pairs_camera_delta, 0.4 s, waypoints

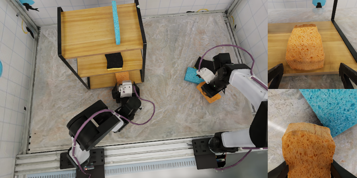R 365 10 864, 1 30 95, 81 -56 17, 41. L -43 -23 889, -8 -79 61, 100 -8 3, 86. Camera 873, -1 -32 -95

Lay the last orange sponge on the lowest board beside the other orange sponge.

R: position x=-46 y=-37 z=-48 rotation rx=-1.6 ry=+2.2 rz=+9.7 grip=-11 | L: position x=+39 y=+49 z=-42 rotation rx=+1.3 ry=-0.5 rz=+1.3 grip=+9
